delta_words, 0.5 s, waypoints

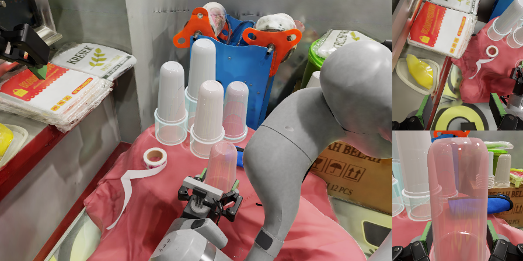R 82 619 502, 43 3 90, 90 -1 -43, 78. L -273 276 422, 1 87 49, 100 -1 -2, 87. Camera 668, 2 68 73, 100 -3 0

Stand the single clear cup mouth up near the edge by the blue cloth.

R up 60 tipaway 2 cw 2 close 1
